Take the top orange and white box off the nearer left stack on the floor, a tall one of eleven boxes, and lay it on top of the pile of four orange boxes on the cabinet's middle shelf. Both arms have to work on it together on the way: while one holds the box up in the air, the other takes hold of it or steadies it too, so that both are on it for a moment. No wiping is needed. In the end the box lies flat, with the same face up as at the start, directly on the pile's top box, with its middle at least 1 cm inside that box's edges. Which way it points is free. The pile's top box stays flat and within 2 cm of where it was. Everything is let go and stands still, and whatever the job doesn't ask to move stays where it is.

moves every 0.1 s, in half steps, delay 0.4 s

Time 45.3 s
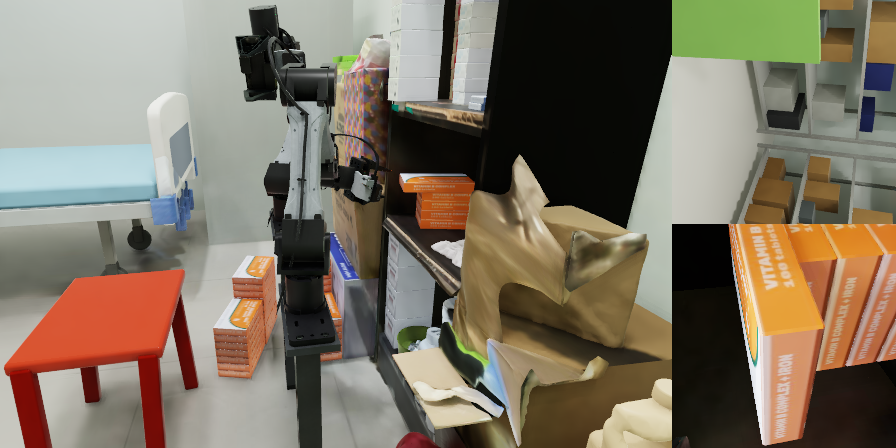C520 R529569514590522537478598495065 L453501456491526404496404474078

done
